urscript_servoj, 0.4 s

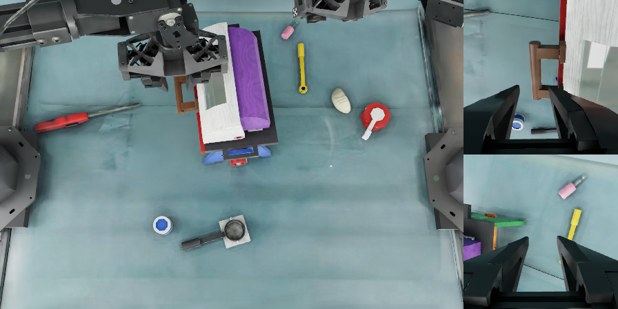R joints -38 -3 23 0 42 39, 264 -137 173, 31 36 -88, 24 -92 -30, 27. L joints 17 10 -1 1 83 -79, 125 92 184, 1 6 -100, 12 -99 -6, 28. Camera -155 2 783, 26 0 -97, 1 -100 0
servoj([-0.6657, -0.0547, 0.3940, -0.0070, 0.7327, 0.6874]) # right
rq_move(149) # right
servoj([0.3039, 0.1757, -0.0238, 0.0095, 1.4522, -1.3854]) # left
rq_move(144) # left

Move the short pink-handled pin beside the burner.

servoj([-0.6043, 0.1000, 0.3659, -0.2697, 0.7087, 1.2161]) # right
rq_move(152) # right
rq_move(137) # left
